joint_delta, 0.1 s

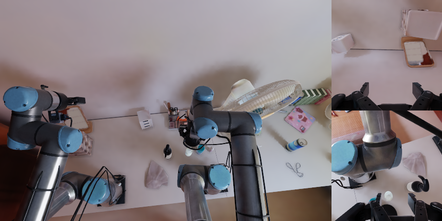R joints 81 -127 118 -65 -87 10, 174 -184 299, -26 9 -96, 32 95 0, 57. L joints 72 -126 112 -104 -81 -17, 377 366 437, 49 0 -87, -2 100 -1, 88. Camera -83 -45 1099, 49 -3 -87, -10 -99 -2

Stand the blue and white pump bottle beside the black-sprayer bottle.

R176405479639430277503 L500500500500500500501
